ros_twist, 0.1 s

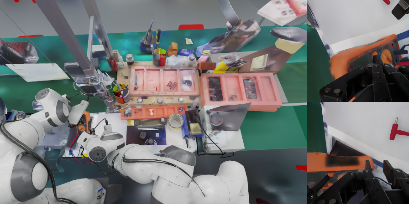R 311 342 77, 41 38 -83, -87 -13 -48, 26. L 396 409 112, -10 -15 -98, -93 36 4, 0. Camera 75 -38 1141, 40 0 -92, -3 -100 -1

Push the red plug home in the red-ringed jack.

right_twist: {linear: {x: 0.004, y: -0.023, z: -0.034}, angular: {x: -0.35, y: 0.26, z: -0.36}}
right_gripper: {position: 0.027}
left_twist: {linear: {x: 0.002, y: 0.000, z: 0.004}, angular: {x: 0.00, y: 0.00, z: 0.00}}
left_gripper: {position: 0.000}
